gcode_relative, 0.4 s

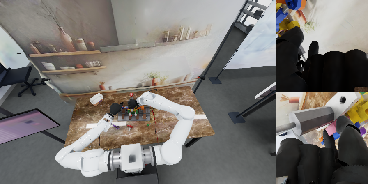R 492 -15 303, 27 -1 -96, -8 -100 -2, 17, tips 14 -128 204, 18 -155 187, -24 -127 100, -12 -128 91, 9 -120 81. L 467 92 327, 54 -46 -70, 70 -21 68, 25, tips -23 127 202, -13 153 193, -28 125 101, -16 123 93, 2 118 87. Camera -116 -40 1262, 62 -4 -79, -9 -100 -2

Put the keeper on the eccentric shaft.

T1 G91 G1 X-1.1 Y-0.9 Z-0.6 A0.0 B0.0 C0.0 S29.0
T1 M100 (thumb) -3.9 3.5 2.1
T1 M100 (index) -2.0 -4.4 3.0
T2 G91 G1 X0.0 Y0.0 Z0.0 A0.0 B0.0 C0.0 S26.8
